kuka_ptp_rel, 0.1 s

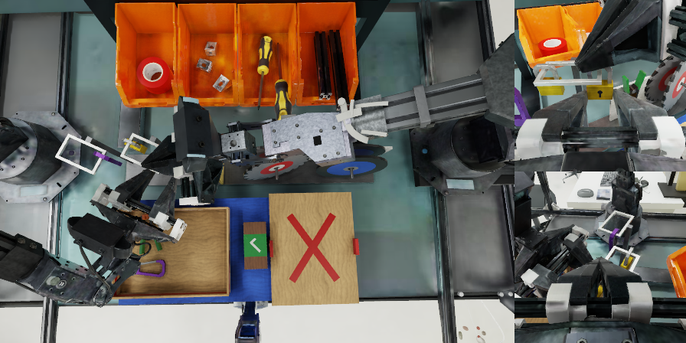R joints 5 20 6 1 -8 -1, -54 153 212, -8 94 -33, 100 9 0, 0. L joints -47 17 32 67 96 -143, -64 149 160, 89 -42 -18, -42 -91 0, 31. Camera -147 -6 682, 16 -2 -99, -2 -100 2

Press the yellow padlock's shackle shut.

R: PTP_REL {A1 -0.05, A2 -0.07, A3 -0.07, A4 -0.39, A5 0.06, A6 0.37}
L: GRIP(0.0)
